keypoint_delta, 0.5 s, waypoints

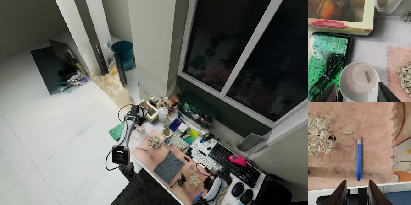R 358 1194 131, -16 98 -11, 63 1 -77, 24. L -104 1093 621, 24 85 46, 78 11 -61, 42. Camera 1301, 0 81 59, 100 0 0

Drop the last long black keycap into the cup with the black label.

R500500500498500503503500496 L662526429543481476555490502
